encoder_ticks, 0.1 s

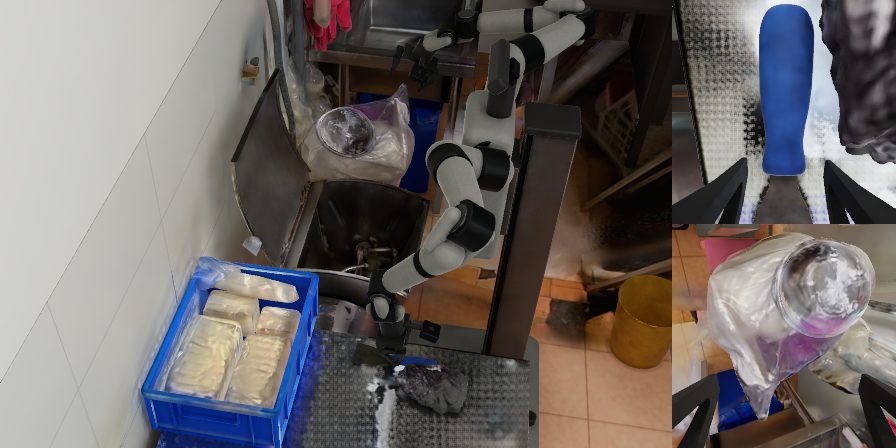R joints -100 127 -99 -132 -8 -4 -53, 280 -377 297, 42 1 -91, 91 1 42, 89. L joints -16 106 -54 -125 -90 -46 -14, 194 386 31, -17 2 -98, 6 100 1, 49. Torso joints 600. Base. Camera 117 1633 1627, 13 -72 -69, -98 -18 0
913,3494,921,550,1958,2002,1439,89,1862,3253,1437,625,1026,1525,1890,49,600,0,0,2048

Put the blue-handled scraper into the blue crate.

913,3494,921,550,1958,2002,1439,89,1876,3238,1437,638,1019,1533,1888,6,600,0,0,2048
